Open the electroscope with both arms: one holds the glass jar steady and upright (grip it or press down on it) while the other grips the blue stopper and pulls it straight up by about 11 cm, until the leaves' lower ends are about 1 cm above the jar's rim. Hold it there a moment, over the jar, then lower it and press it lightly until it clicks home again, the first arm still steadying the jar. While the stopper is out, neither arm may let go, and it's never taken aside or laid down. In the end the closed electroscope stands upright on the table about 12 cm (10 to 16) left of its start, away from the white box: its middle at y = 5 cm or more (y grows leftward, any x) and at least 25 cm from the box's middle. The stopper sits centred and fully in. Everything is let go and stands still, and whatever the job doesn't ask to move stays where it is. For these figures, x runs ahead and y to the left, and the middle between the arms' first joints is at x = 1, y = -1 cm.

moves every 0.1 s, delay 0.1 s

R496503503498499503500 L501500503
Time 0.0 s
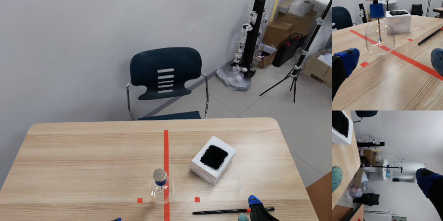C549 R545661307493509599503400509094e535630210 L466701301567493574574505433094e430657238

R491506506495497506500 L502501505498500501500
R485509510492495511500 L503501509
R481509513490494514500e523506505 L503500511498499501500
R480509514490493514500e524509507 L503501513497499502500
R479510514491492514500 L504500513
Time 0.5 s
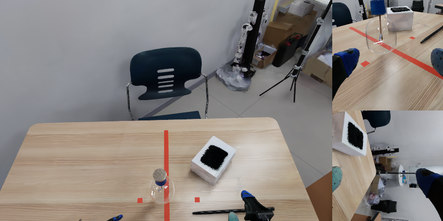C549 R539666311482522596520405525094e541634212 L467702305567498574574504433094e430657239

R480510514491494514500 L504499513498499501500
R480511513490494514500 L504500513
R479511513490493514500 L505499513498499501500
R480511513490493513500 L506501513497499501500
R481513513489493513500 L506499513498499500500
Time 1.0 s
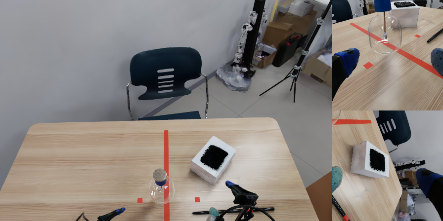C549 R528671318464532588539419545094e547643220 L468702311566503575575504434094e430658240

R481512513490494514500 L506500513498499501500
R481512513490494514500 L505500513498499501500
R480513512489493514500 L505499513498500501500
R481513512489493513500 L506500513498499501500
R481514512490494513500e515512526 L506499513498499501500
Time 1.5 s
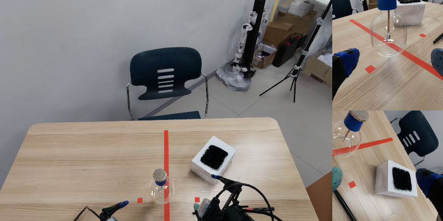C549 R518677324446536576550442564094e550652231 L470703317565508575575503434094e431659242

R481514512490494514500e518509527 L507500512
R482516510489493513500 L507499513498499500500
R482515511489493513500 L508500513497499501500
R481515511489493513500 L508500512
R481514511489493514500e508506530 L508500512498499500500
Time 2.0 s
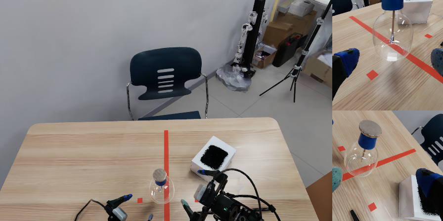C549 R508684330429534562553468579094e553658244 L473704323564512576576502435094e433661245

R481513510490494513500e511503529 L508500511497499501500
R490511506493496506500 L506500506
R491508504495497506500 L505498506
R490508504495497507500 L504500505
R490508503495497507500e508498517 L505501505499500500500
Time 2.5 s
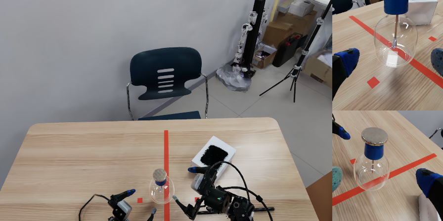C549 R502688334420529552551486585094e555660255 L475704327563514576577502436094e435662247

R491505502495497506500e512496516 L504502504
R495507501496497503500 L504501503498500500500
R497504502 L503501501
R496504501498498502500 L503501501
R494504501497498504500e508496512 L504501502
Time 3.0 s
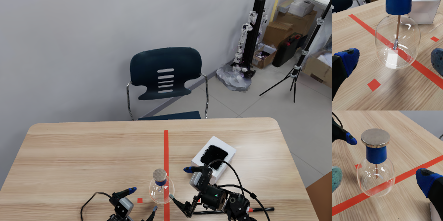C549 R500690335417527548549494587094e557659261 L475704329563516576577501436094e435662248

R492504501496498505500e509495515 L505500503499500500500
R497505499497498501500 L504501501
R500502500 L503500500
L502500499
R499501499 L502500499
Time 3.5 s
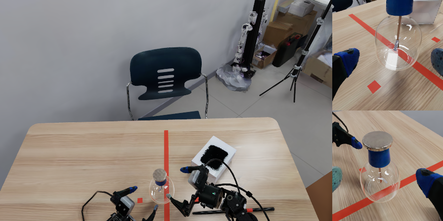C549 R497691336414524546547500588094e558658264 L476705330563517576577501436094e436663248

R499501499
hold
R499501498
R499501498
R499501498
R499501498
R499501498
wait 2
R495501500500499500478 L505501504
R490503502500500500478 L511502507
R485504506500500500489 L516503515
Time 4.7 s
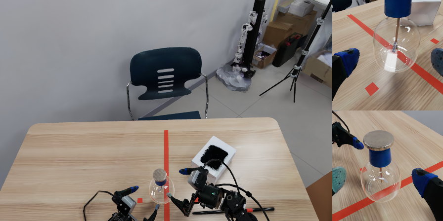C549 R496691336414524545547500588074e558658265 L478705331563517576577500436094e437663250

R482504508e496500516 L518504518
R487503507e501497515 L513501515
R490503505 L510500513
R493503507 L509503512
R492503506 L509503511
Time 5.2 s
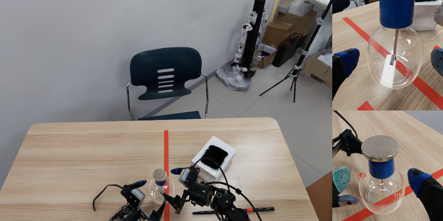C549 R490693338414525545547500588073e556659270 L484706337563517576577500436094e442665255

R491502505 L508502510
R494502504e501497510 L506501508
R496501503e504496509 L503500505
R497501502 L503501505
R498501504 L504502505
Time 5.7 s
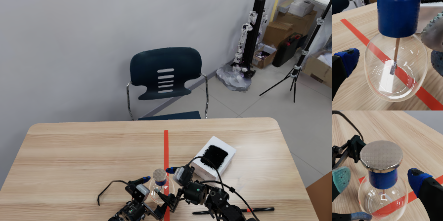C549 R486694340414525545546500589073e555659273 L487707340563517576577500436094e444666259

R496501504 L505501507
R495501504 L504501506
R496500502 L502500504
R498499501e502498504 L501499502
Re503498504
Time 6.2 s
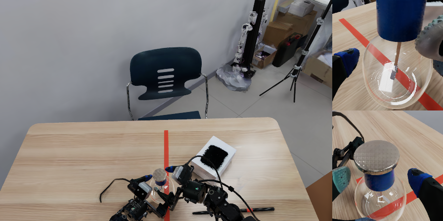C549 R484695340414525545546501589073e554659274 L488708342563517576577500436094e445666261

hold
R501499502
hold
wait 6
R501500501500500500483 L500500500500500500460
R501500501500500500483 L500500500500500500460
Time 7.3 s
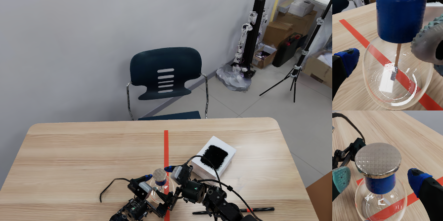C549 R484695341414524545546500589065e554658275 L488708342563517576577500436089e445666261

R500500500500500500460 L500500500500500500460
R500500500500500500460 L500500500500500500460
R500500500500500500460 L500500500500500500460
R500500500500500500461
R500500500500500500461
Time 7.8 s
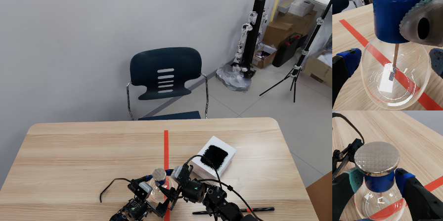C549 R485695341414524545546500589040e554658275 L488708342563517576577500436089e445666261

R500500500500500500461
R499497500 L498504498499500501490
R499495500 L497507497498500502490
R498492500 L497508497498500502490
R498489501 L498508497497500502490
R498483502e508495503 L498507498498499502490
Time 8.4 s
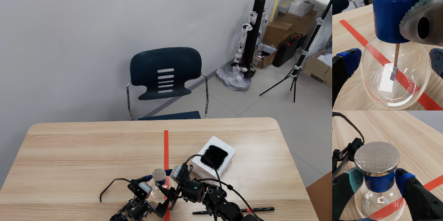C549 R485695341415528545547500588040e556658275 L489708342563516576577500436089e445666261

R499478502502500503490e510494503 L498506499498499502490
R498467501503499504490 L497502500499499502490
R497457501503499505490 L496500501500499502490
R496453500502499504490 L496500501e493499502
R499463499 L497500500e493499502
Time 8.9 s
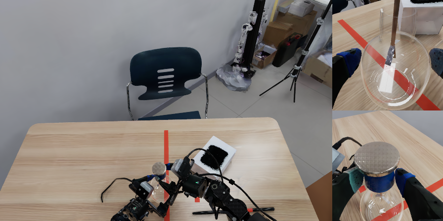C549 R485681341415525545547501588040e560655275 L489708343562517577578500437089e446666261

R499475499 L499501499
R499479500 L498501500
R500480500 L498501500
R500476501
R500485501
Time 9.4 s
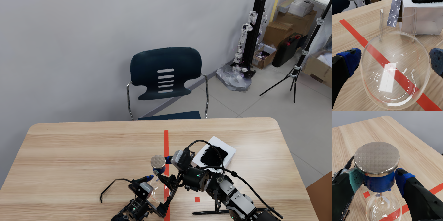C549 R485670341414525545547501589040e563653275 L489708342562517576577501437089e444666262

R500488501
R500488500
R500488501
R500490501
R500496500
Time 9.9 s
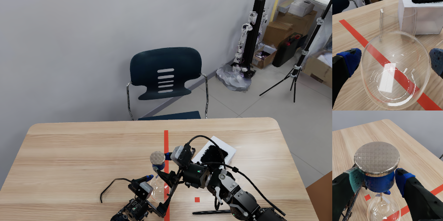C549 R484666341414525545546501589040e564652276 L489708342563517576577501436089e444666262

R501500500
R501505500
R500507500
R500506500
R499503499
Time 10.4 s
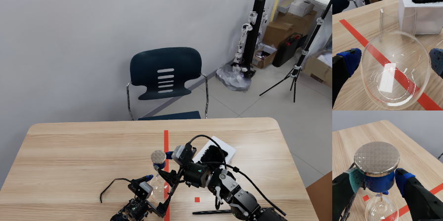C549 R485667342415524546548501588040e564652276 L489708342563517576577500436089e444666262

hold
R499500499
hold
R499500499
hold
R499500498
R499500499
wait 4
R499504499
R499508498
R499517498
R499522498
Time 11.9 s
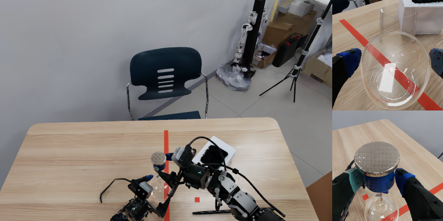C549 R485670341414523546547500588040e563653275 L489708342563517576577500436089e444666262

R500527498
R500527499
R500519499
R500515499
R500514500
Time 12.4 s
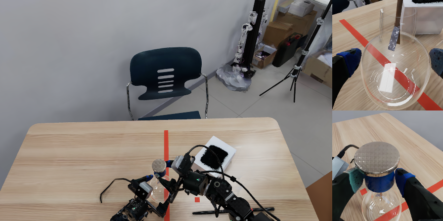C549 R485680341414523546547500588040e561655275 L489708342563517576577500436089e444666262

R501515500
R501512500
R500509500
R500508500
R500507500
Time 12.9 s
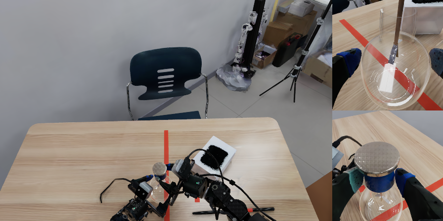C549 R485685341415524546548500588040e559656275 L489708342563517576577500436089e444666262

R500508500
R500507500
R500504500e501498504
Re502497504
hold
